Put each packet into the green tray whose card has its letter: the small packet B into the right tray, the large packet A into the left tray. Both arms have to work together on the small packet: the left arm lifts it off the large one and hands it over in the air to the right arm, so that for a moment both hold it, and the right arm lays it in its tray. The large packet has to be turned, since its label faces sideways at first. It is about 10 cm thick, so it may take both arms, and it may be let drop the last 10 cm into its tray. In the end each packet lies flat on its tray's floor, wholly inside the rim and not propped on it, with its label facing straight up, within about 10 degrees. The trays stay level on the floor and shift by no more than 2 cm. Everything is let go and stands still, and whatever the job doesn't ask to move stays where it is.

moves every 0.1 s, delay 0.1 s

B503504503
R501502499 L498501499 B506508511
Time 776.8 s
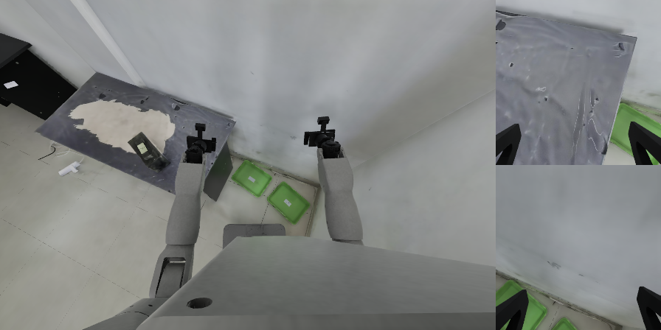C569 R588675364509560580599486500089e579649213 L445683359494564577599514497089e450649208 E500569

R501502499 L498501499 B509512516
B511515518
B511516519
B512516518
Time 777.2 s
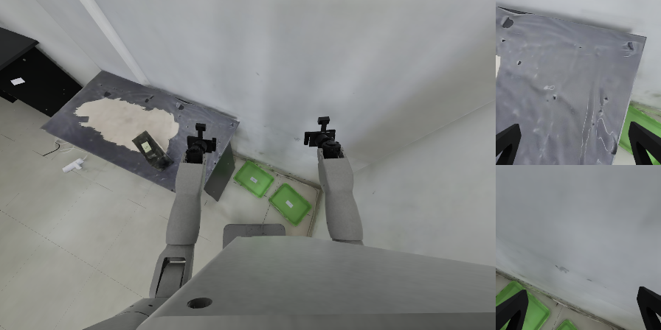C569 R589676364509560579599486499089e580649212 L445683359494564577599514496089e451649208 E500569

B512516518
B512516518
B512516519
B512516519
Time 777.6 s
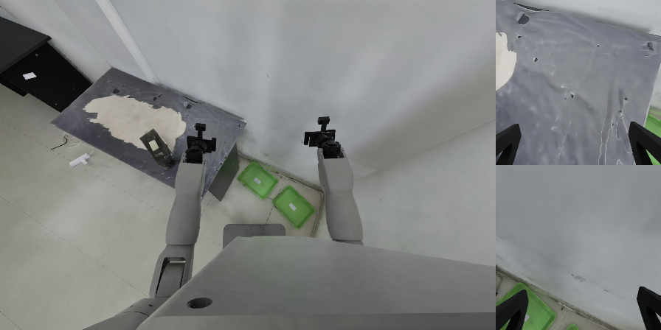C569 R589676364509560579599486499089e580649212 L445683359494564577599514497089e451649208 E500569

B512516519
B512516519
B512516518
B512516518
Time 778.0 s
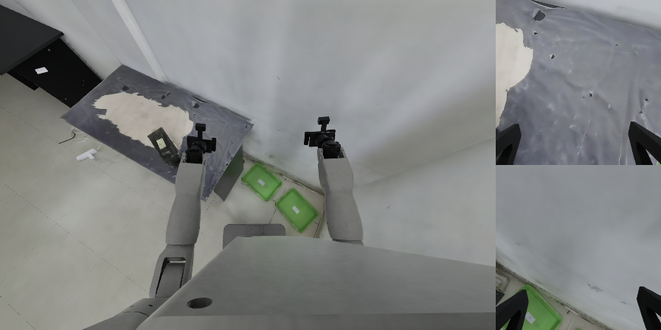C569 R589676364509560579599486499089e580649212 L445683359494564577599514497089e451649208 E500569

B512516518
B512516518
B512517519
B512517519
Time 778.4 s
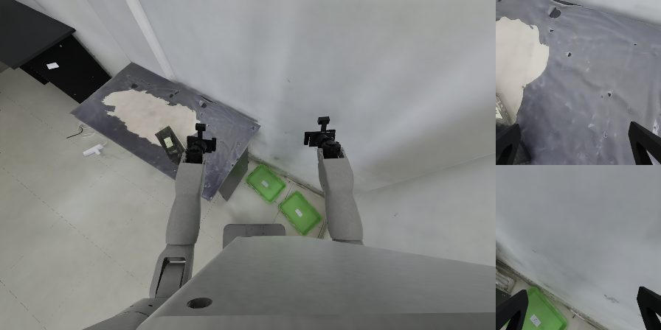C569 R589676364509560579599486499089e580649212 L445683359494564577599514497089e451649208 E500569

B512516519
B512516519
B512516518
B512516518
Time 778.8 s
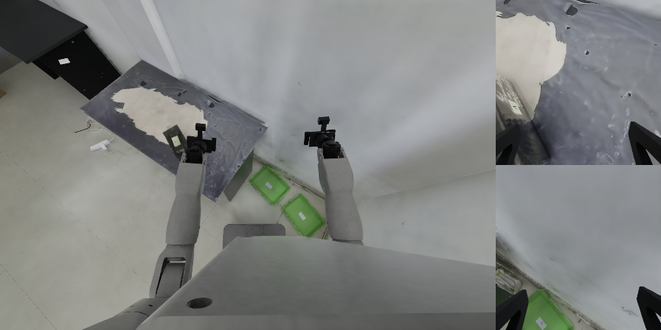C569 R589676364509560579599486499089e580649212 L445683359494564577599514497089e451649208 E500569

B512516518
B512516518
B512516519
B512516519
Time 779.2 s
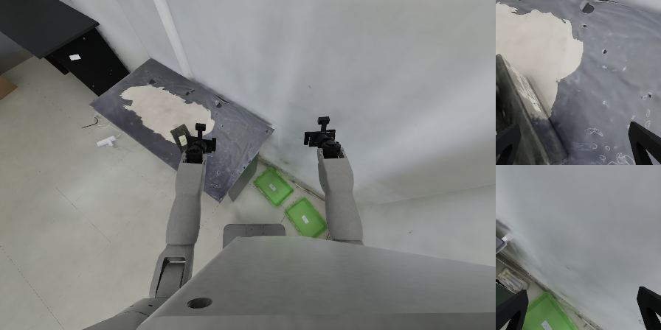C569 R589676364509560579599486499089e580649212 L445683359494564577599514497089e451649208 E500569

B512516519
B513516518
B513516518
B513516518
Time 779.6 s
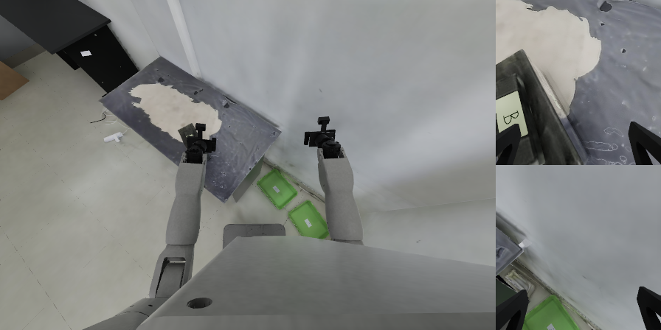C569 R589676364509560579599486499089e580649212 L445683359494564577599514497089e451649208 E500569

B512516519
B512516519
B512516519
B512516518
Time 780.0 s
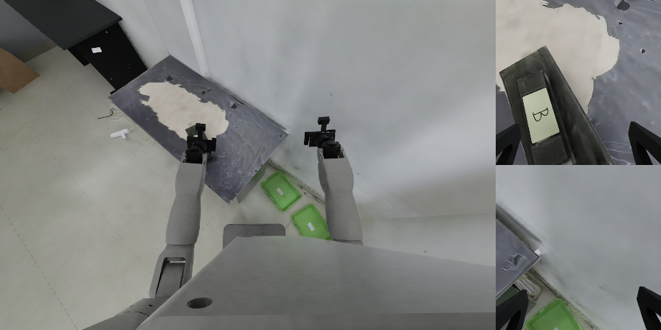C569 R589676364509560579599486499089e580649212 L445683359494564577599514497089e451649208 E500569

B512516518
B512516518
B512516519
B512515519
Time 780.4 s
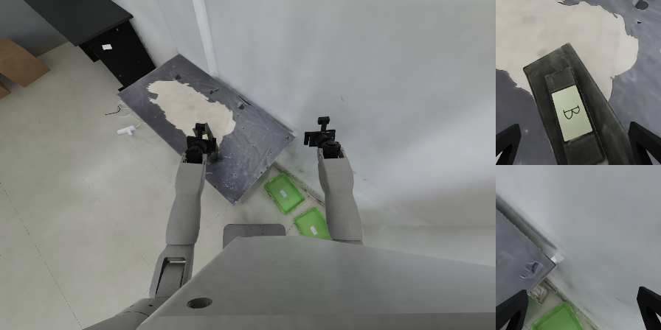C569 R589676364509560579599486499089e580649212 L445683359494564577599514497089e451649208 E500569

B512515519
B512515518
B513516518
B513516518
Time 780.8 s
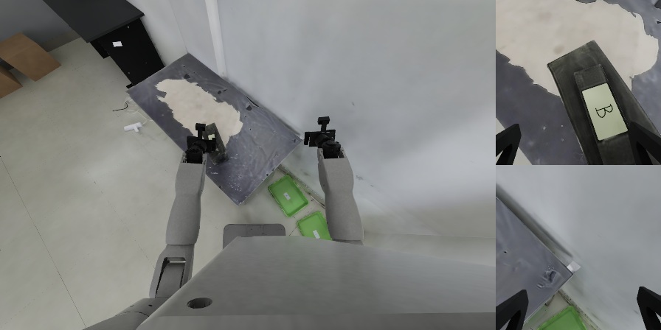C569 R589676364509560579599486499089e580649212 L445683359494564577599514497089e451649208 E500569

B510512513
B507508507
B504504503
hold
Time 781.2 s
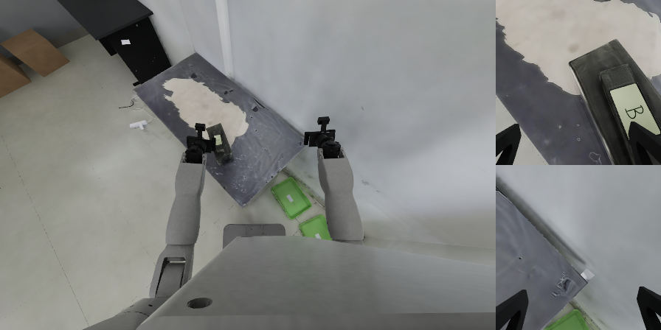C569 R589676364509560579599486499089e580649212 L444683359494564577599514497089e451649208 E500569

hold
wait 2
R499501496500498500500 L504500497500498499500
R498501492500497500500 L509500495501497498500
R496500484501493499500 L521501488501494496500
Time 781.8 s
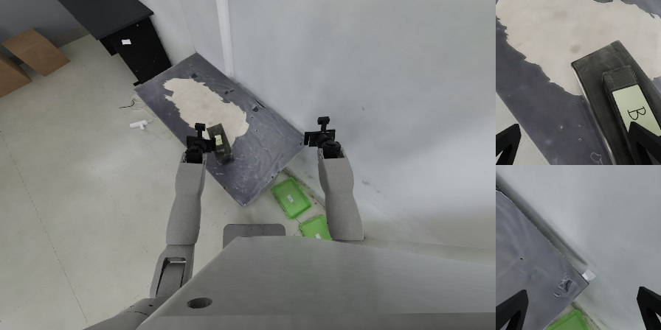C569 R589675363508560580599486501089e582649210 L445682358492563577599513499089e454649207 E500569

R493502477501490500500 L527503482501492495500
R492504468501488499500 L535505480502490493500
R493504464501487499500 L538507480503489492500
R494504474501490499500 L527506486501493494500
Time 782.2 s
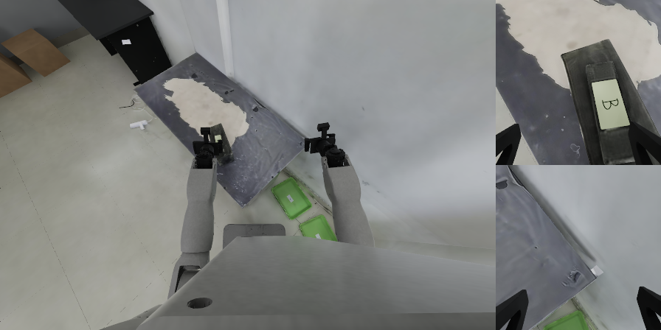C569 R584675353494558581598486517089e590647201 L456683352486561578599506513089e467649202 E500569

R496504477500491499500 L519509492500495496500e508499493
R493501478501490499500 L509509498501496498500e495500498
R493499478502490499500 L503509500501496499500
R499502484500495499500 L502508499
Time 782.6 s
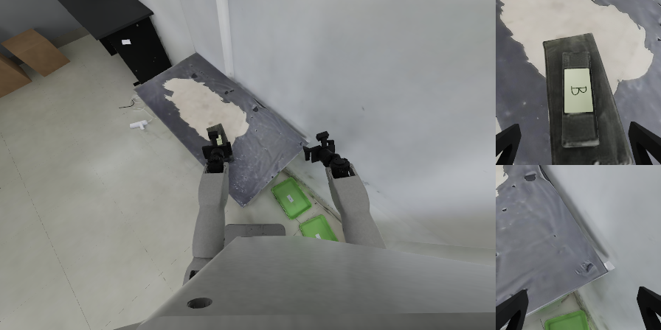C569 R582675345485556581594484529089e598644193 L462686350484561578598501519089e473648199 E500569

R497504486499495500500 L503508502e491501503
R495501488500495500500 L502508505e485502505
R496499490501495500500 L499508506500500500500
R498499491501496500500 L493506505
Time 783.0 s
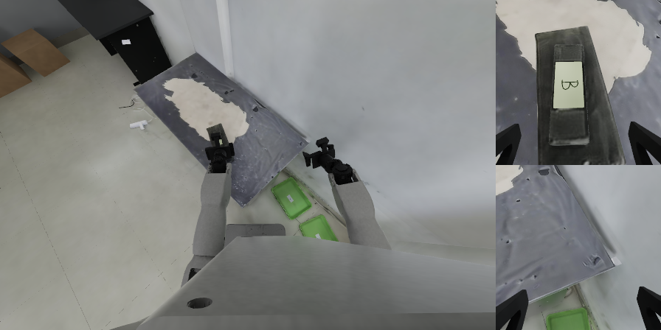C569 R581676340480556580592484535089e602642188 L464689351485561577598499520089e471649200 E500569

R498501491501497500500 L498505504e489501504
R499501494 L501504502e486501503
R498501494500497500500 L498504503
R497500494500496500500 L493505505
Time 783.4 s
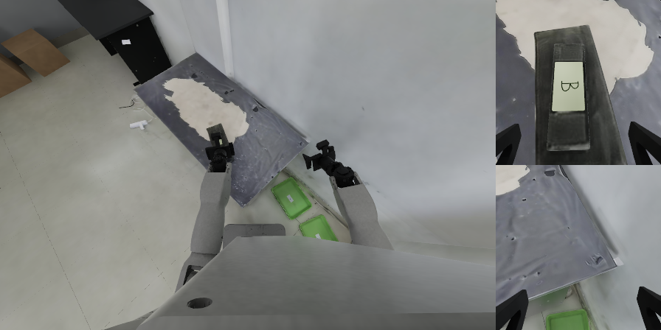C569 R580677337477556579591484538089e604641186 L464690352485561577598499520089e468649201 E500569

R498499493500497500500 L497506505
R498500495 L499503503
R498500498 L499501501e493500502
Le493500501
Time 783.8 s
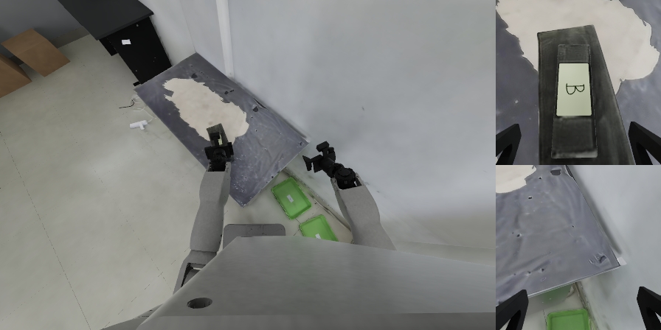C569 R580677336475556579590484540089e606640185 L463691353484561577598499521089e467649203 E500569

L498500501
L499500502
L499500502
hold
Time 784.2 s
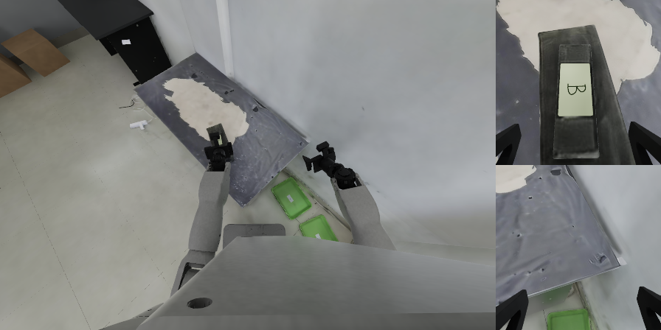C569 R580677336475556579590484540089e606640185 L463691353484561577598499521089e466649203 E500569

hold
hold
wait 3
R499500499501499499500 L498514505500499500460
R497500499 L495528510500498500460
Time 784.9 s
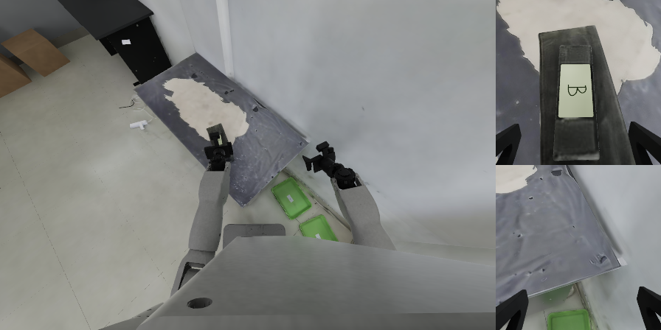C569 R580676336475556579590484540089e606640185 L463693354483561578598499522074e466649204 E500569

R498500499500499499500 L497525507500499500460
R497500499501497497500 L500509503500500500460
R494499498502495495500 L501499500500500500460
R491497497503494493500 L502499500500500499460e491500500
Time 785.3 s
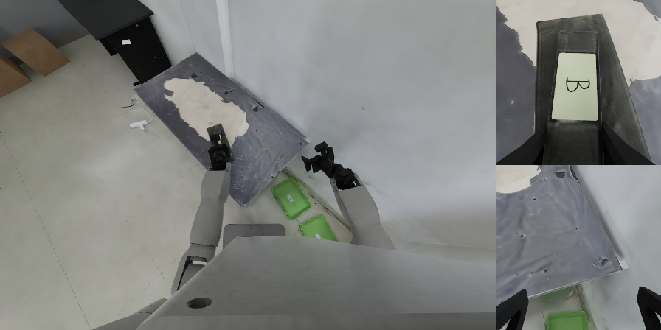C569 R577676335473556579588480544089e608639185 L462699356482561577597500523041e465649206 E500569

R489496497504493493500 L502500499500501499460e490500500
R487497497504492493500
R489498497503492492500
R489497497503492492500 L501494500
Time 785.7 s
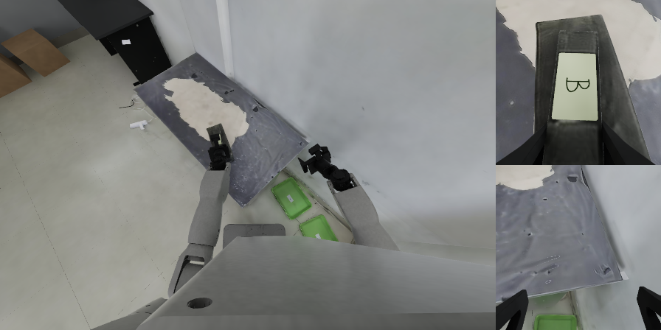C569 R572675333470555578580470552089e613638185 L461699356482561577597499523041e464649206 E500569

R489495498504492492500 L501488500
R489496498504492493500 L502478500501501501490
R489495499504492493500 L503473498
R489495498504492492500 L506471497502505502490
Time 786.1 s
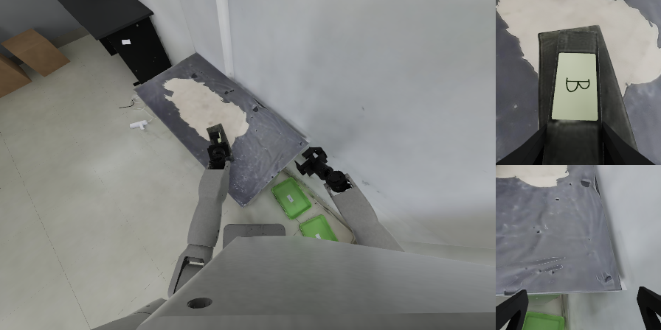C569 R567674331467554577570460559089e618635186 L462692356483561578598500522041e462649205 E500569

R488495498504492492500 L510472496503509503490e476499492
R488496498504492493500 L511482494504513506490e466498490
R488495499504491493500 L510491493505514508490
R488495499504491492500 L512497492506516509490
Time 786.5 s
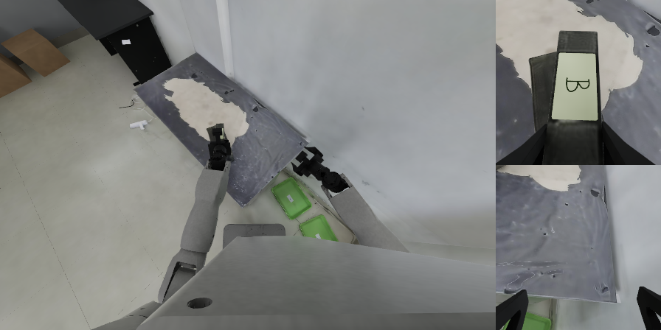C569 R561673330463554576558450564089e623633189 L467682355491555583600506507041e454649203 E500569

R489494499504492492500 L516500491506517508490
R489495499504492492500 L515499491506517508490
R488495499504492493500 L513498492506517508490
R488495499504492493500 L513497492507517509490
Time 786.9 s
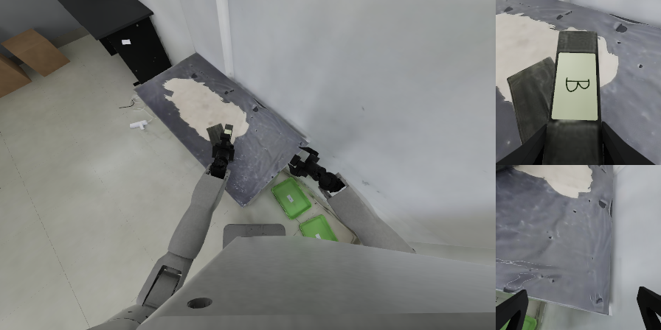C569 R555672329460554574545441568089e627631192 L475682352507547588597518483041e440647200 E500569

R488495499505492492500 L514498493507517509490
R488495499505492492500 L515498493506517508490
R488495499504492493500 L515497494506517508490
R488494500504492493500 L514496495507517508490
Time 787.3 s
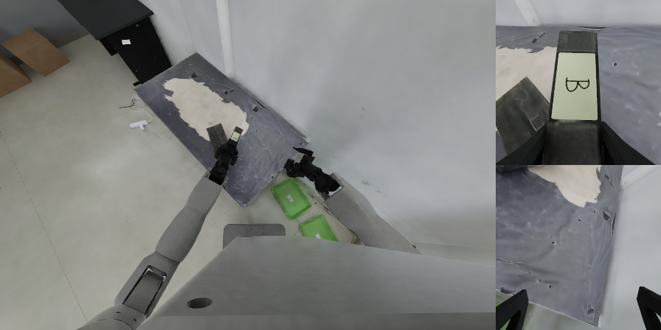C569 R550670327457555572530434568089e630630196 L483682348523541588587531463041e428643201 E500569

R488494500504492493500 L514496495507517508490
R488494500504492493500 L514497495507517509490
R489495500504492492500 L514497495506517509490
R489495500504492492500 L514497495506517508490
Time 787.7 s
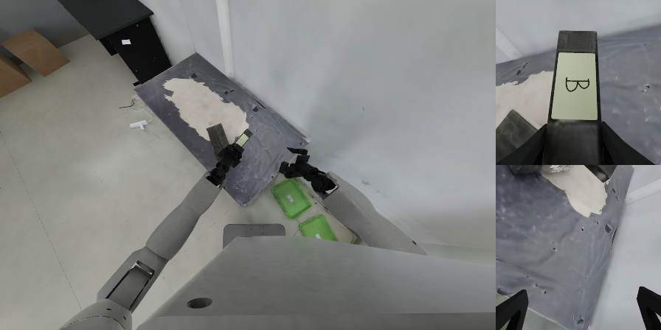C569 R544669326455556569515428568089e633629201 L491680345540536584571545446041e418640205 E500569

R488494500504492493500 L513496495507517508490
R489496503504494495500 L513497495507517508490
R489499505504495496500 L514498495506517508490
R490503508502496497500 L514497495506516508490
